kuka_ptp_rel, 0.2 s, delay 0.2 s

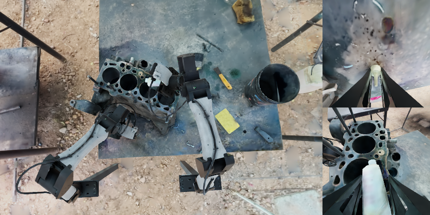R joints 11 116 119 -60 -40 -45, 459 -116 256, 28 70 -65, 92 -38 -2, 57. L joints -37 117 79 -53 0 72, 292 90 15, -1 1 -100, -94 33 1, 21. Camera 226 -127 981, 17 -1 -99, -5 -100 0

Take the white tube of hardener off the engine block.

R: PTP_REL {A1 0.05, A2 -0.07, A3 -0.07, A4 0.03, A5 0.03, A6 0.06}
R: GRIP(56.1)
L: GRIP(15.8)
